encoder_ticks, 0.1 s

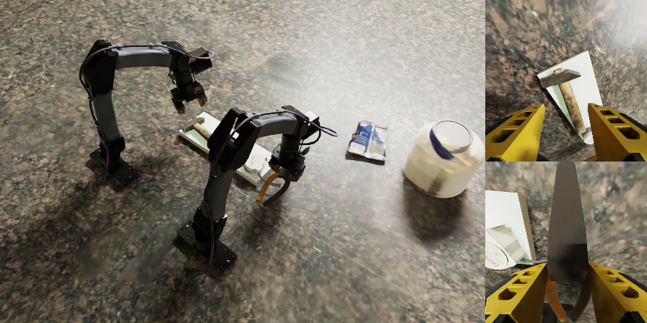R joints -5 107 80 -64 0 -13, 335 -259 77, -3 1 -100, 13 -99 -1, 50. L joints -15 94 74 -63 -1 -84, 310 151 127, 13 -2 -99, 93 -35 13, 56. Camera -401 -739 1172, 48 43 -77, 68 -74 0
1991,3266,2954,1319,2045,1905,50,1883,3113,2895,1331,2041,1097,56

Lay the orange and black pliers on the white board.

2117,3261,3016,1279,2040,2367,9,1941,3006,2877,1302,2019,1417,57
